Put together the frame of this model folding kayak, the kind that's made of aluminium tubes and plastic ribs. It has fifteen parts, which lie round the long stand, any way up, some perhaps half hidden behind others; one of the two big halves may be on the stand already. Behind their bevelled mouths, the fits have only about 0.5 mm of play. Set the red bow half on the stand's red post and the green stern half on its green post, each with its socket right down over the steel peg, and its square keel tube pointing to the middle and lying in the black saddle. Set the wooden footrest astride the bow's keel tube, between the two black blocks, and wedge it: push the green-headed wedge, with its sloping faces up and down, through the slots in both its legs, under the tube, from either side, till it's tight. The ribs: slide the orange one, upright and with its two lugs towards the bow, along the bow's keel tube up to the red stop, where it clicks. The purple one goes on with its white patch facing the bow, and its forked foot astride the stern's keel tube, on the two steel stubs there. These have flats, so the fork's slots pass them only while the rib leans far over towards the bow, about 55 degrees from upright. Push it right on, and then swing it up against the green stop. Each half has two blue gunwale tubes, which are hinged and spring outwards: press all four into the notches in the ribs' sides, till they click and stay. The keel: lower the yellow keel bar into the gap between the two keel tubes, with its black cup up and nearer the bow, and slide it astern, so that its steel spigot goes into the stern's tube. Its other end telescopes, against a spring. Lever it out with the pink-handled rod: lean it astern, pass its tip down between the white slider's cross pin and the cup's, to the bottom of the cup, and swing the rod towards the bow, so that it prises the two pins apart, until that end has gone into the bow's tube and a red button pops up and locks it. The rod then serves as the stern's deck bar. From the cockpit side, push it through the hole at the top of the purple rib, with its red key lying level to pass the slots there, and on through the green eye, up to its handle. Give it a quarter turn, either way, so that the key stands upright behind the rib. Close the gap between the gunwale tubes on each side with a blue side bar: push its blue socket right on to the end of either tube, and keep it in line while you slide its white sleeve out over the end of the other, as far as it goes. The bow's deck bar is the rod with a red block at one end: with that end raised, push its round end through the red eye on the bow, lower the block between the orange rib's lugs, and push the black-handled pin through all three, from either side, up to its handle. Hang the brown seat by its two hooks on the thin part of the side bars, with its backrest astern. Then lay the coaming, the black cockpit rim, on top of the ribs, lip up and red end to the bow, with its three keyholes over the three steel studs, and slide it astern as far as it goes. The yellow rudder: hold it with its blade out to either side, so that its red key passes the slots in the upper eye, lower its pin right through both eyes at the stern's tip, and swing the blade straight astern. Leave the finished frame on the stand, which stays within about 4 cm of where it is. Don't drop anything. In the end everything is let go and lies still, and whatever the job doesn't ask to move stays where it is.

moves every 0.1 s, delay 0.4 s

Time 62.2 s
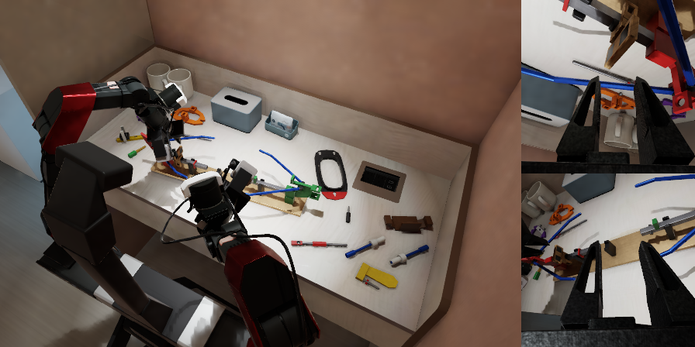C549 R479661392509528596584550477028 L434687447514592536403521485024

R473502497503491494500 L500497510499489494500
R470500497505490492500 L500497511499485492500
R473501497504492493500 L500497513499483491500
R481503498502495496500 L500497513498484492500
R490503499501497498500 L500497514498484492500
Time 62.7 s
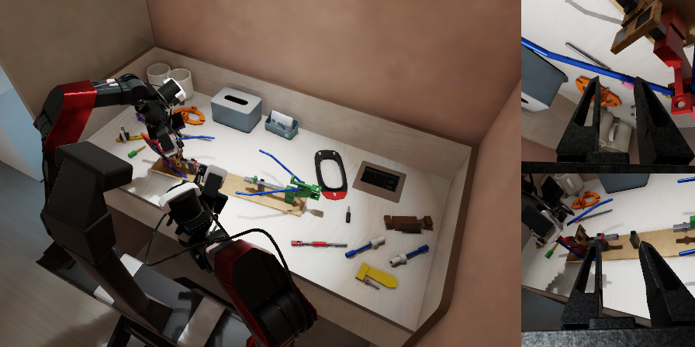C549 R467660391500521598591541492028 L435686450516592537409528468024

R496502499 L499498515498483491500
R499502499 L499499515498483491500
L499499515498483491500
L500500515498483492500
L500501516498483492500
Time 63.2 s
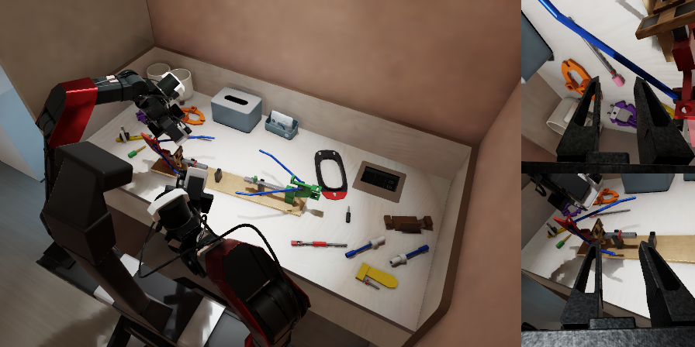C549 R459660390492516598594534502028 L435685457518590539430540440024

L500501517498483491500
L499501517498483491500
L498501516498484491500
L498501516498484491500
L498501516498483492500
